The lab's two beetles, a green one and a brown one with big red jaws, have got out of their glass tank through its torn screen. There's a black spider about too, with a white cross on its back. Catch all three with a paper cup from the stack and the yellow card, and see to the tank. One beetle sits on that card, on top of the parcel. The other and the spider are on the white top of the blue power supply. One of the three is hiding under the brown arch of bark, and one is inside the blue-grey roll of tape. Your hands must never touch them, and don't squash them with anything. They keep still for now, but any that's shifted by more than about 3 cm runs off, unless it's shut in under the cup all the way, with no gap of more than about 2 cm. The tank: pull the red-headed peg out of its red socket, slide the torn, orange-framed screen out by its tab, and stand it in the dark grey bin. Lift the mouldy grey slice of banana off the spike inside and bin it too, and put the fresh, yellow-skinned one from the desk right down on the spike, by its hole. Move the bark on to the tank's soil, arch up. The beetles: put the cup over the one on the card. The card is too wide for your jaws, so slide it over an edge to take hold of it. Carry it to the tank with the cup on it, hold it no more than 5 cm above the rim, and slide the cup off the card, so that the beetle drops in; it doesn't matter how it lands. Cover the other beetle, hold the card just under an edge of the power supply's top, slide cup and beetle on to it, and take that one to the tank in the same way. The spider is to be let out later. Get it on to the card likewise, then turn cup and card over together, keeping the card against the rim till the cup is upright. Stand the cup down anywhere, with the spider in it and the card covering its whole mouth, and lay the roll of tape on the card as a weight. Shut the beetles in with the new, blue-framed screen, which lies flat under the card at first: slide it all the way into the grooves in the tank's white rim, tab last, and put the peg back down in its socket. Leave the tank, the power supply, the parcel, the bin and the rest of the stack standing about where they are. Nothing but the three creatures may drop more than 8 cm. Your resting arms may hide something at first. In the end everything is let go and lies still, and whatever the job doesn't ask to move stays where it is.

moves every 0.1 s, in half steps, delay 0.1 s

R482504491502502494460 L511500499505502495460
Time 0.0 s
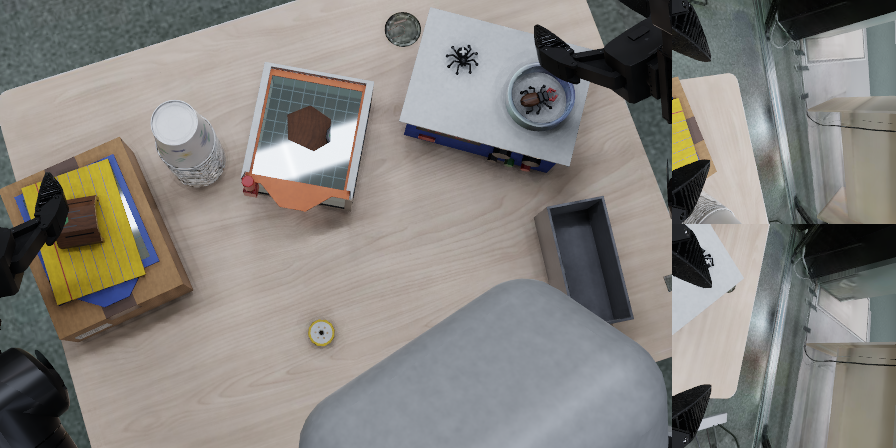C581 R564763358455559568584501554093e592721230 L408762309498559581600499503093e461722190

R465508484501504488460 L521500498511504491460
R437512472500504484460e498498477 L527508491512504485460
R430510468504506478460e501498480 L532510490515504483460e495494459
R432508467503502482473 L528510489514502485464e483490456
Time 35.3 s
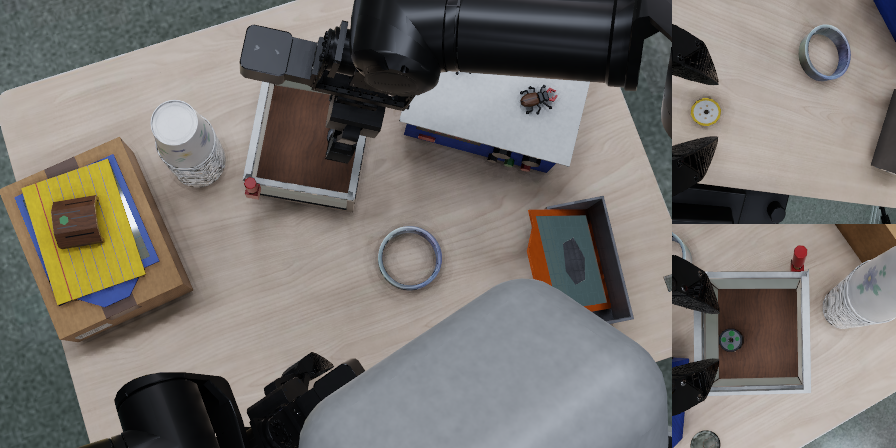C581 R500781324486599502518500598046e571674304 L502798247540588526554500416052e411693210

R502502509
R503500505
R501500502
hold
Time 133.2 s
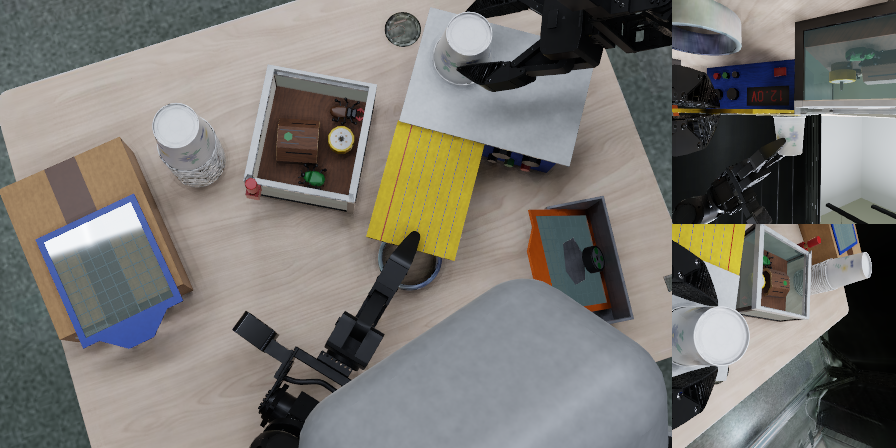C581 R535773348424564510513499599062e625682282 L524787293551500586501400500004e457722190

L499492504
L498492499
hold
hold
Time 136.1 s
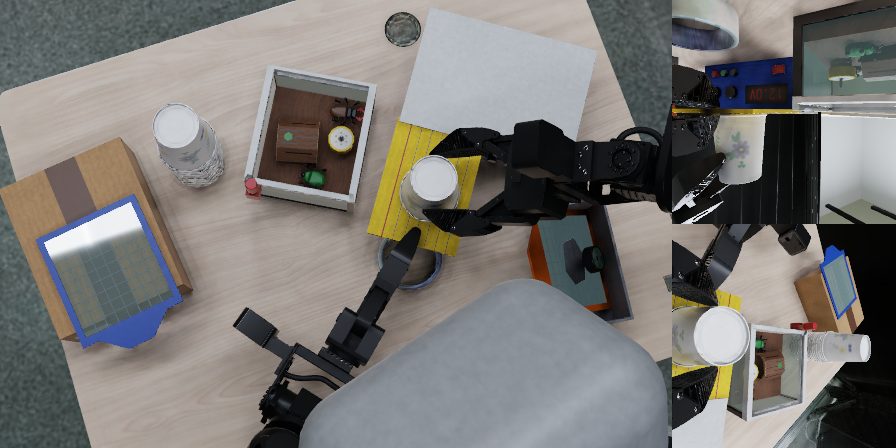C581 R525774306424565510512500599062e636678271 L524786294551500586501400500004e457722189

R500504516
R499502512
R500502508
R500500508
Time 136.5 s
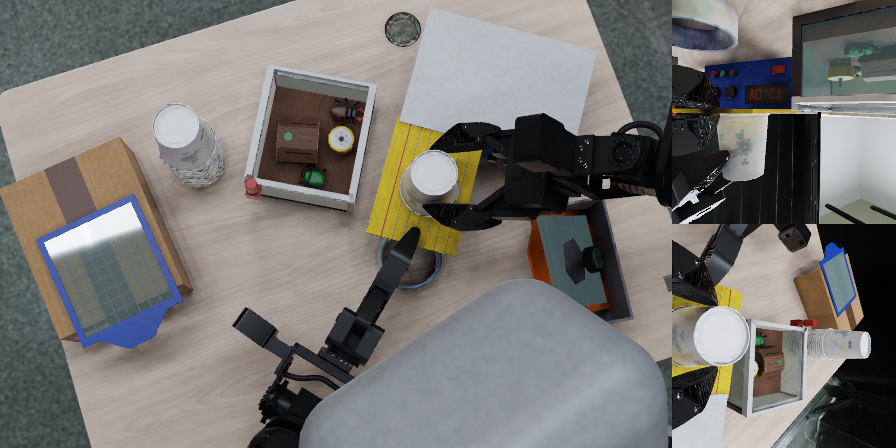C581 R525774307424564509512500599062e636678271 L524786294551500586501400500004e457722189

R500500508
R500500508
R500500508
R501500504
hold
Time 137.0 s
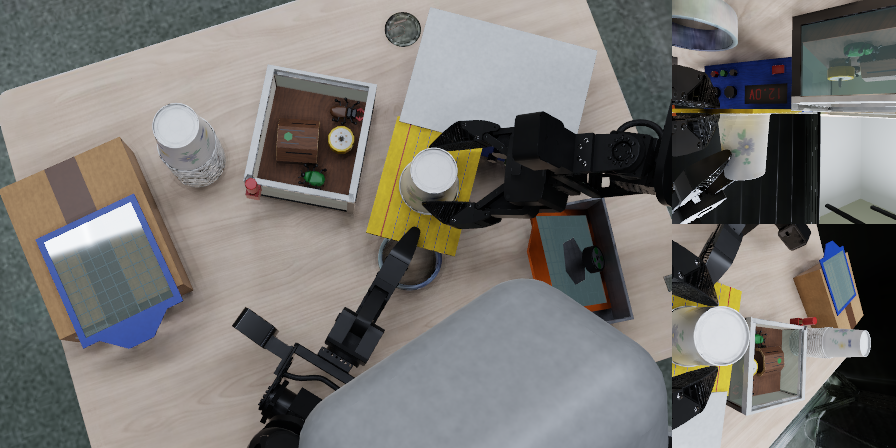C581 R525774308424564510513500599062e636678271 L524786294551500586501400500004e457722189

hold
R497502487500500500516 L498502485
R493502473500500500516 L493502471
R486492455498498501513 L490494460
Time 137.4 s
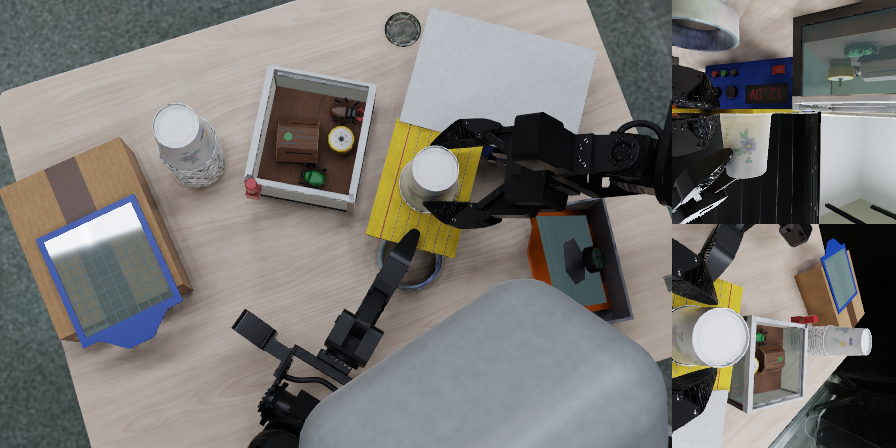C581 R525774308424564511513499599068e636678271 L524785292551500586501400500004e456721188

R486482446498498501506 L487486455
R475462454 L476470458
R464448459499500504500 L464456465498504499497
R458442472501504519500 L454450477
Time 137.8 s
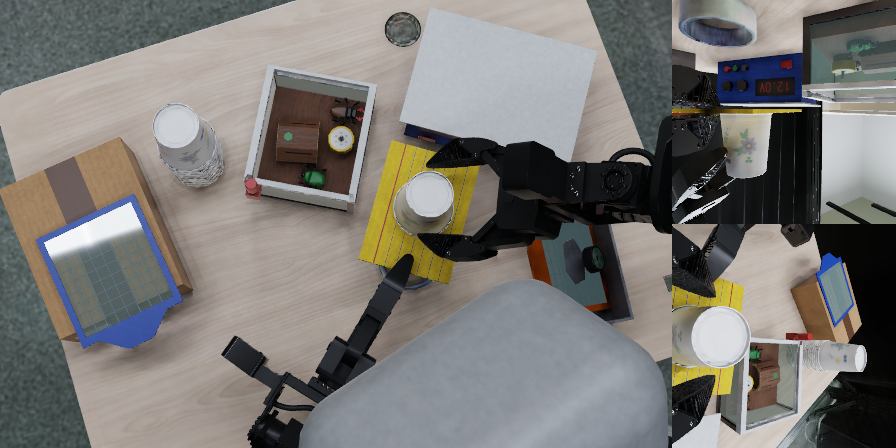C581 R520769298424564510513500599077e638677269 L520779284552500585500400500004e449718180

R462446481504510532500 L455452483499504502497
R470460481506512533500 L461452485500506500497
R471466476504512532500 L458452486500506500497
R465460476503512534500 L458454488499506502497
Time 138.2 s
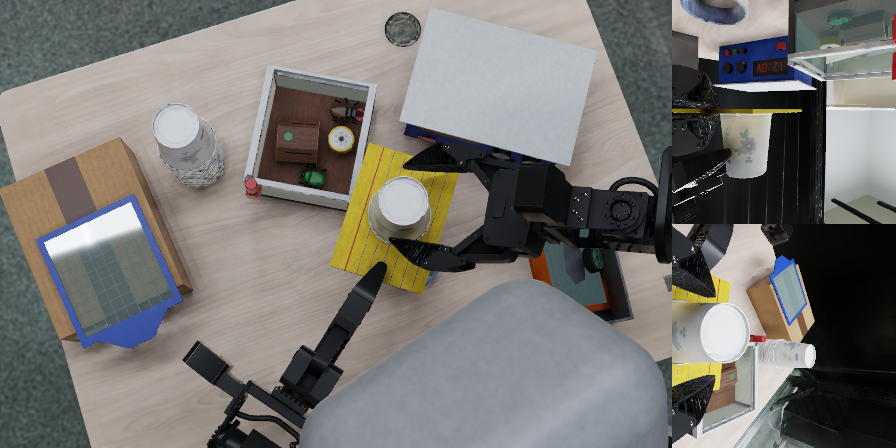C581 R513758297413546519520498598077e638678267 L512769281555499584500400499004e438712175

R465462476506512533500 L458454486498506501497
R465460478507512533500 L458452486498506501497e455460475
R465458478506512533500 L458452486e459458476
R464456480507512533500 L456452488499504502497
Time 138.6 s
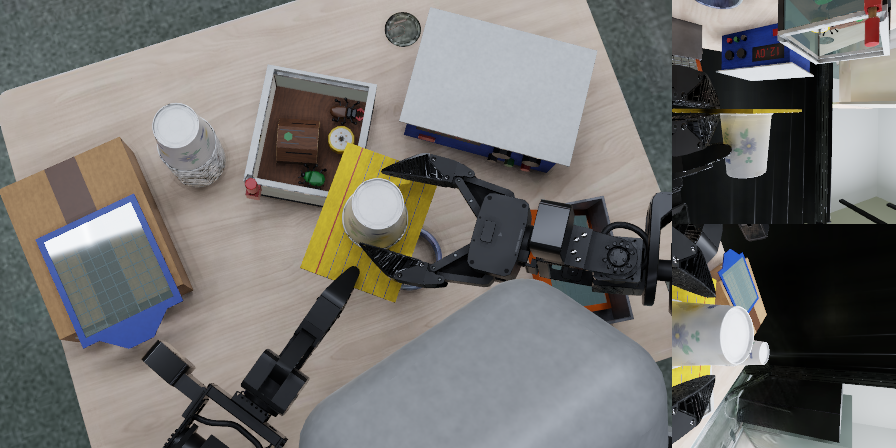C581 R505748294407522529529498596077e635687263 L504759279558500581500400500004e428704171

R462454479509512534500e467562462 L458454486499506502497
R462454481509512534500e462564458 L458454486499506502497
R464450486509514534500 L460454487500506500497
R466452487510512530500 L462456487500506500497
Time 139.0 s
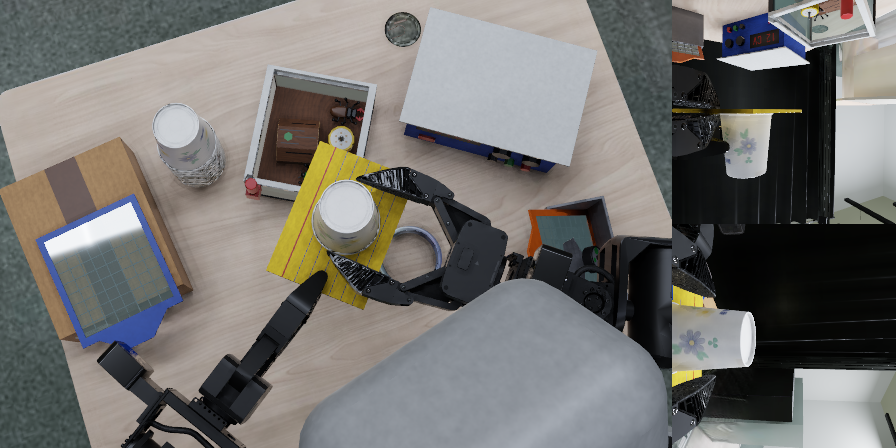C581 R497738291408496538538499592077e628698257 L496749276561499579500400499004e418695169

R466454489511510528500 L462458487499506502497
R475462493508510523500 L470468490
R481470495507508519500 L479476492
R491484495504504509500 L489490495
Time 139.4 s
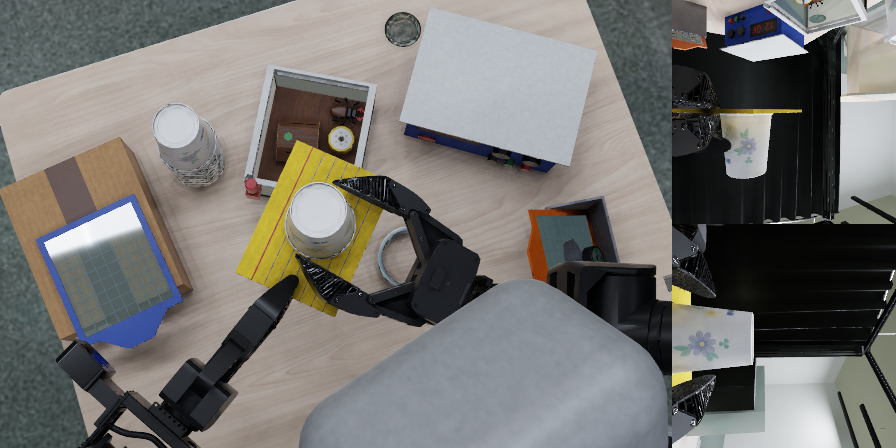C581 R491729289413477543545499589077e619707253 L490740274563499577500400499004e410685170

R498496499 L494500498
L498504499
R502496501 L498504499
L498504499
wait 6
R500500500500500500495
R500500500500500500495
